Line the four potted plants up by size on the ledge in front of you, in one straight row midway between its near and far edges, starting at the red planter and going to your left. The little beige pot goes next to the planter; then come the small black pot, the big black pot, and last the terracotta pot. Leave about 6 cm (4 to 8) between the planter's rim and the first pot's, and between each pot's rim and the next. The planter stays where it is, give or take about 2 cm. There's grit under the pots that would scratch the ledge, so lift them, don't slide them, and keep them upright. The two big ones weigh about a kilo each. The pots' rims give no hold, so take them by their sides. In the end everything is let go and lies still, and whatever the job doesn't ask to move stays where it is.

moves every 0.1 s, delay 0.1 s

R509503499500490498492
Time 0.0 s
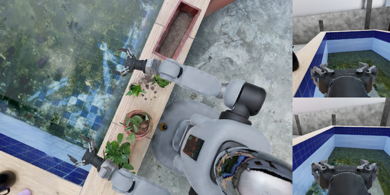C586 R456795320407530523524501597102e610788271 L408793218417525551552498586102e552787136

R518507498499480495492
R526510508501477493494e527476567
R526511506502476493500e522471568
R527512506503475493500
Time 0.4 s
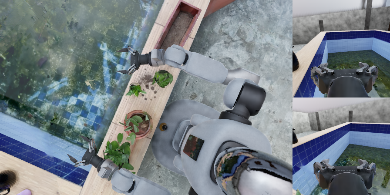C586 R460797318406534500501503600095e616784284 L408793218417525551552498586102e552787136

R526512506503475493500
R524511507503475493500
R524511506503475493500
R523511505504476493500
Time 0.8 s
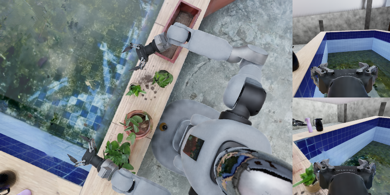C586 R471801317418543462459502591095e618770310 L408793218417525551552498586102e552787136

R523511506505476494500
R522511504505475495500
R522512505505476495500
R521511503506476495500
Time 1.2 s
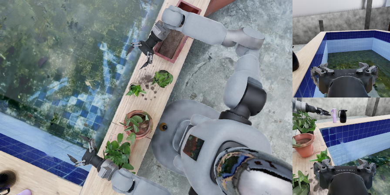C586 R481805315441552439429501570095e610761325 L408793218417525551552498586102e552787136

R520511501506475496500e469481526
R517514496506476497500e469482523
R517518493506477496500
R508518487504485498500
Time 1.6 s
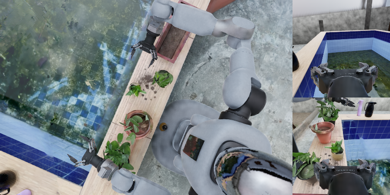C586 R489811313468560427409501540095e599756334 L408793218417525551552498586102e552787136

R497516483502493500500
R498510489e496493506
R498502496e498490508
R501500503
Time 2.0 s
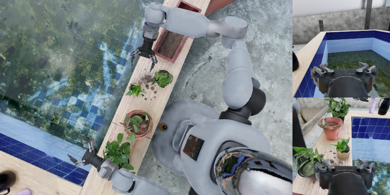C586 R490816307477562425405501531095e593756334 L408793218417525551552498586102e552787136

hold
hold
hold
R497503493504500499500
R494507485509500497500
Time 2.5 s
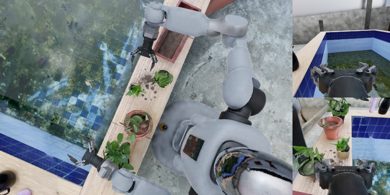C586 R489816308477564426405501531095e593754336 L408793218417525551552498586102e552787136

R492510473513499496500e497489507
R490511468515499496500e492489508
R490517464514498496500
R488522460512498496500
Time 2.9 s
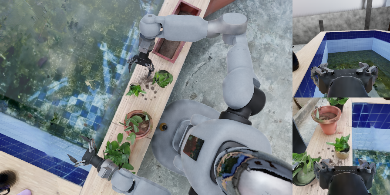C586 R486822299481578440405501533095e591753337 L408793218417525551552498586102e552787136

R489528463506499498500
R491529468e486513492
R496527481e490508494
R498521486
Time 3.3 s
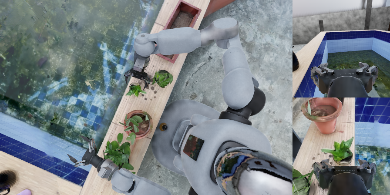C586 R482833286483583446405501532095e586757335 L408793218417525551552498586102e552787136

R496513492
R497509494
R499505497
R500503499
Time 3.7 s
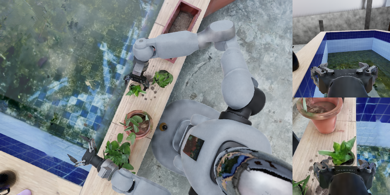C586 R481838283483583446405501532095e584759333 L408793218417525551552498586102e552787136

hold
hold
hold
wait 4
R500500500500500500460
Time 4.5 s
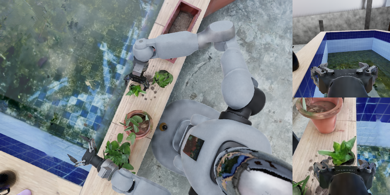C586 R481838282483583446405501532095e584760333 L408793218417525551552498586102e552787136

R500500500500500500460
R500500500500500500465
R500500500500500500484
R500500500500500500484
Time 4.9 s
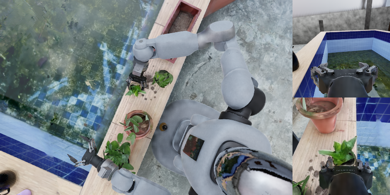C586 R481838282483583446405501532067e584760333 L408793218417525551552498586102e552787136

R500500500500500500484
R500496500
R500492500
R500482500
R498474500
R497475500
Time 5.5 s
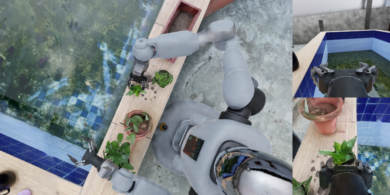C586 R481835282484583446405502532067e584759334 L408793218417525551552498586102e552787136

R498481500
R499489500
R498494501e498494504
R499496500e498495504
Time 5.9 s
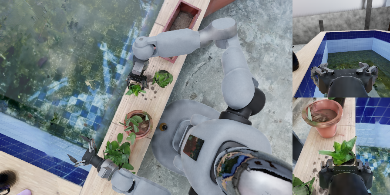C586 R481830282483583446405502532067e585757335 L408793218417525551552498586102e552787136

R499497501
R499497500
R499497500
R499498500
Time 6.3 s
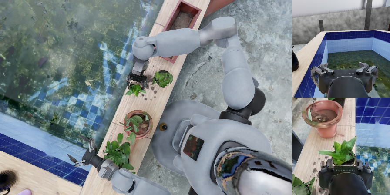C586 R481829282483583446405502532067e584756336 L408793218417525551552498586102e552787136

hold
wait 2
R504492510
R508484519
R512475535
